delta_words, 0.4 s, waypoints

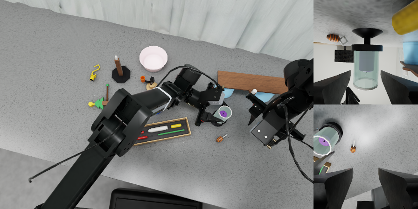R 307 576 152, -18 97 -17, 69 0 -72, 40. L 243 665 227, 89 27 -37, 37 3 93, 58. Camera 743, 2 93 36, 100 -2 0

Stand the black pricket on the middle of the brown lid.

R down 21 away 20 tipaway 4 cw 26 tipleft 8 open 19 L left 44 up 14 away 18 tipaway 0 open 1
